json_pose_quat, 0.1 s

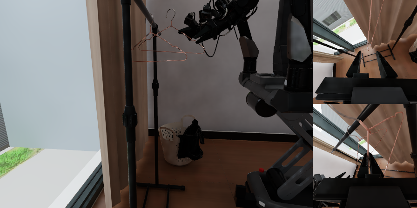R 452 -39 499, 83 55 -14, 32 -66 -68, 4. L 356 176 439, 85 7 -52, -14 -92 -37, 41. Camera 360 1087 361, 20 -95 -24, -98 -20 -1
{"right": {"position": [0.452, -0.039, 0.499], "rotation": [0.407, -0.751, 0.064, -0.516], "gripper": 0.004}, "left": {"position": [0.356, 0.176, 0.439], "rotation": [0.128, -0.857, 0.154, -0.474], "gripper": 0.041}}

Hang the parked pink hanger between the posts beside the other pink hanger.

{"right": {"position": [0.472, -0.032, 0.496], "rotation": [0.398, -0.748, 0.083, -0.524], "gripper": 0.000}, "left": {"position": [0.356, 0.176, 0.438], "rotation": [0.127, -0.857, 0.154, -0.475], "gripper": 0.042}}
